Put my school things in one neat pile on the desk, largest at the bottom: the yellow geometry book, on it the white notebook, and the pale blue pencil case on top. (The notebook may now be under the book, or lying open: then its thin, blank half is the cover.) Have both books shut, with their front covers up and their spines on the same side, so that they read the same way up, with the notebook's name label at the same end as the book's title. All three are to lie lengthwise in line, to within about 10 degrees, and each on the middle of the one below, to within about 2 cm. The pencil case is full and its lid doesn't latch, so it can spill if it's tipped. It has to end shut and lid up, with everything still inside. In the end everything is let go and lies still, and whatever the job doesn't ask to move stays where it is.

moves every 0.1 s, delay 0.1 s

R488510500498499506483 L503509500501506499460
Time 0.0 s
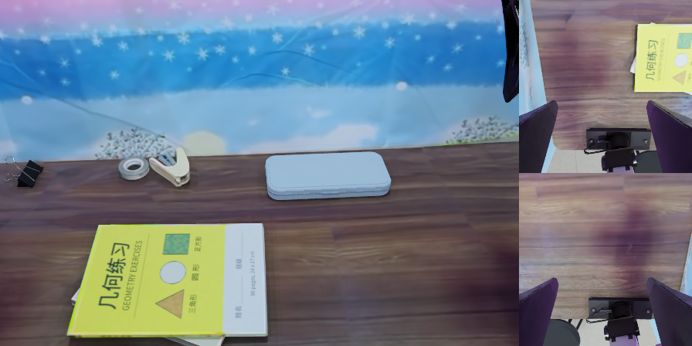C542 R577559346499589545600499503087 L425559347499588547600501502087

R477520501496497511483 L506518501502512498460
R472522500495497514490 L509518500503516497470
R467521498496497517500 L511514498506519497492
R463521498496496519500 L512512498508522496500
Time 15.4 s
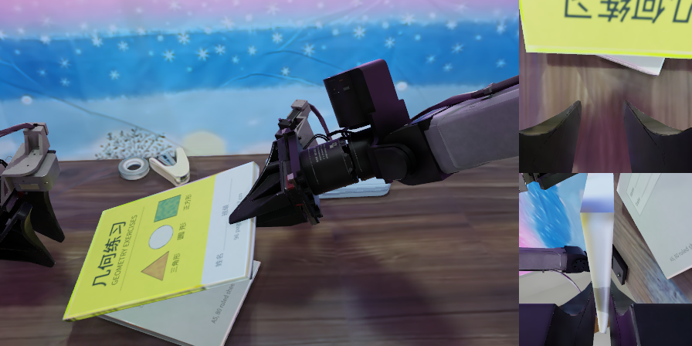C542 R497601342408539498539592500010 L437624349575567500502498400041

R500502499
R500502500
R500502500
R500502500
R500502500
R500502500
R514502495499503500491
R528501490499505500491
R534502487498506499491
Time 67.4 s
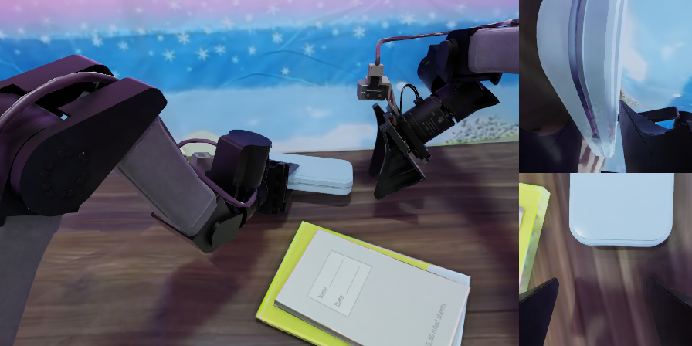C542 R551624386423563491514530594086 L519628392530541586511409540032

R525456509511498500500 L504489501503501501469
R528460509511498500500 L504489501503501501470
R525464507510498500500 L503491501503501501471
R523467507511497500500 L502492500502501501471
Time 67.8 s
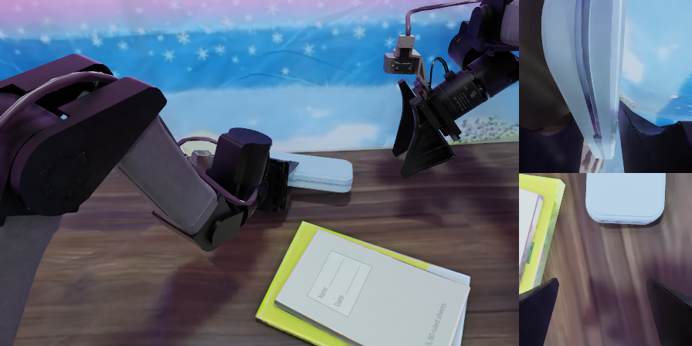C542 R560614385423563492514529595086 L518627393529540587511408538029

R519471507510497500500 L502494499501501501472
R511478508510497499500 L502495499
R505485509509497499500 L502490499
R501490507507498499500 L502486499
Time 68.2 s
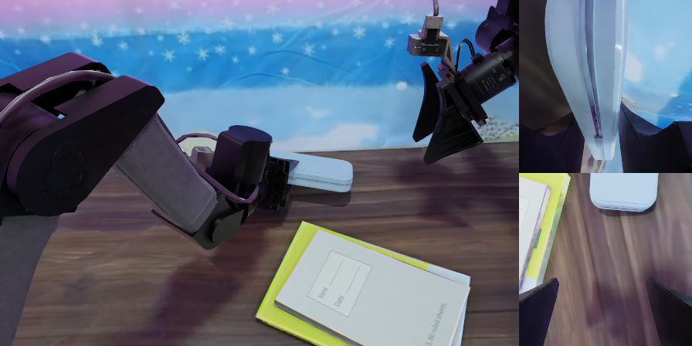C542 R566608385422562494513526596086 L518626393529540587513408537028

R500491507506498499500 L503484500
R500492506506499499500 L503482501
R500492506506499499500 L504480501502500497490
R500492504504499499500 L504478502502500496490
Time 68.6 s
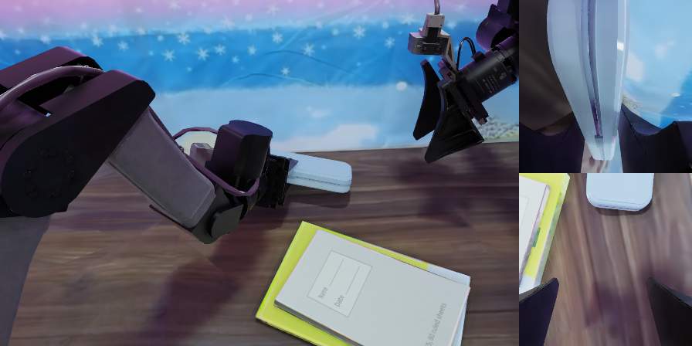C542 R566607386422563494512525596086 L518625392528542586516409539028

R500492504504499499500 L505476503503500495490
R500493503503499500500 L505474503503500495490
R499497500 L505477503503500495490
L506477504503499494490
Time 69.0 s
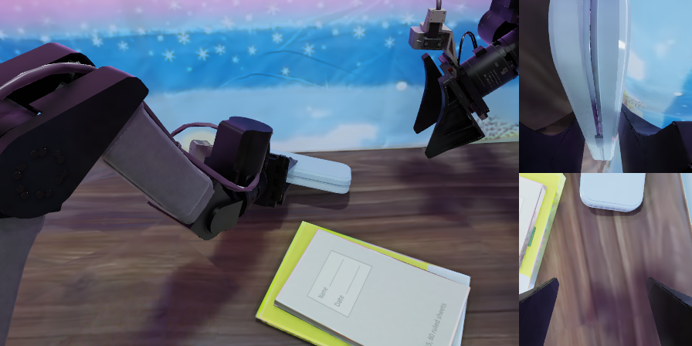C542 R566606387423563496512521597086 L517624392528544586518410540027

L506478504503499493490
L506478504503499493490
L506478504503499493490
L506478505503499493490
L506478504503499493490
L506479504503499493490
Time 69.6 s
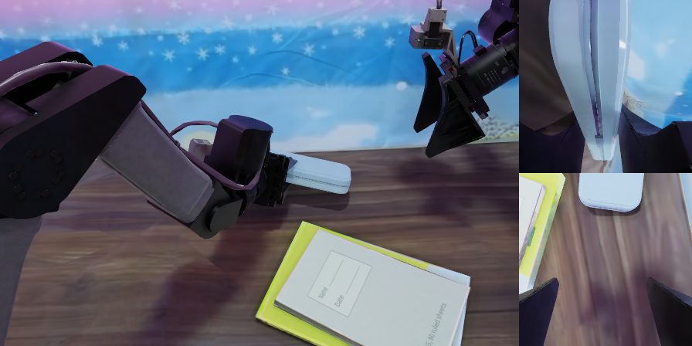C542 R566605387423563496512520597086 L517624391528544585519410540027

L506480505503499493490
L505481505503499494490
L504481505503499494490
L504482505503499495490
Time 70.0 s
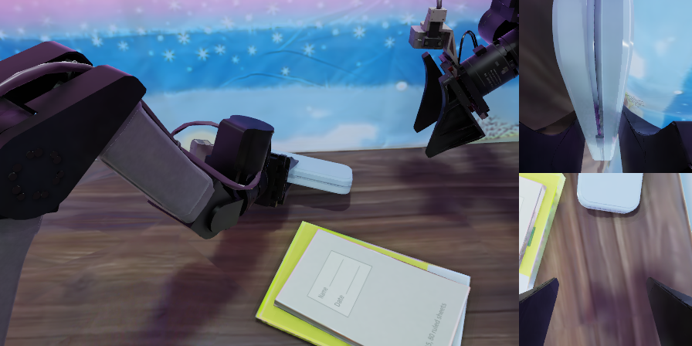C542 R566605387423563496512520597086 L518624391528544585518410540027

L503483505503499495490
L502488505503499497490
L502492504502500498490
L501495503
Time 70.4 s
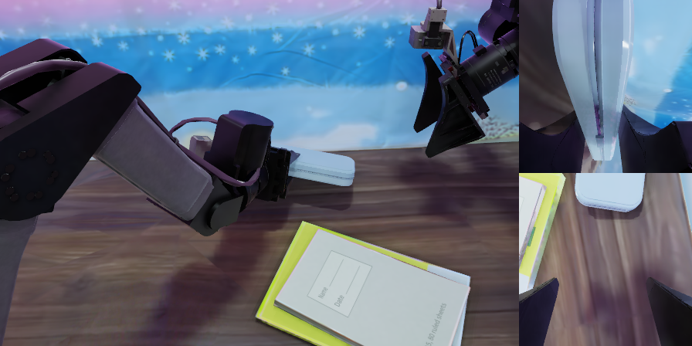C542 R566605387423563496512520597086 L519621392529542586514409539027

L501497502
L500498502
L500498502
hold
